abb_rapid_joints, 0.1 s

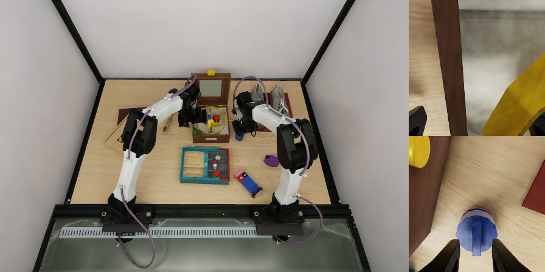R joints 18 109 75 -45 0 0, 371 -182 61, 19 6 -98, 31 -95 0, 28. L joints -28 134 109 -52 14 -32, 427 29 44, 9 -31 -95, 0 -95 31, 89. Camera -179 -1 961, 50 -1 -86, 0 -100 1
T_ROB_R: MoveAbsJ [18.3,108.8,75.2,-45.4,-0.1,0.5], vmax, fine, tool0;
T_ROB_R: g_MoveTo 28.4;
T_ROB_L: MoveAbsJ [-27.9,134.4,109.5,-51.6,13.8,-31.5], vmax, fine, tool0;
T_ROB_L: g_MoveTo 88.7;

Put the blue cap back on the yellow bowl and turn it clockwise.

T_ROB_R: MoveAbsJ [18.4,111.3,75.8,-45.3,-0.2,1.1], vmax, fine, tool0;
T_ROB_L: g_MoveTo 89.0;
